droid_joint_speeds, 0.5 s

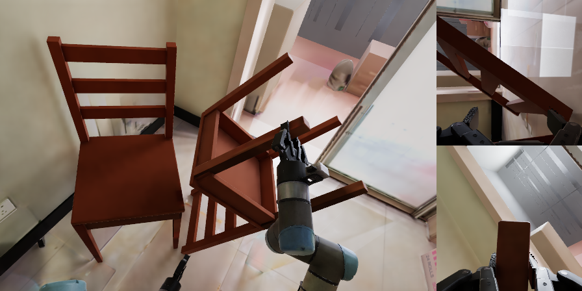R joints 65 -103 65 -154 -72 -141, 497 -297 968, 98 -11 19, 2 -82 -57, 38. L joints 8 -84 131 -29 37 76, 406 -71 157, 87 -45 -19, -17 10 -98, 87. Camera -10 8 1447, 66 -15 -74, -5 -99 16

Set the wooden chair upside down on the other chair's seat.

[0.11, 0.01, -0.02, 0.01, -0.10, -0.05, 1.00, 0.00, 0.00, 0.00, 0.00, 0.00, 0.00, 0.00]
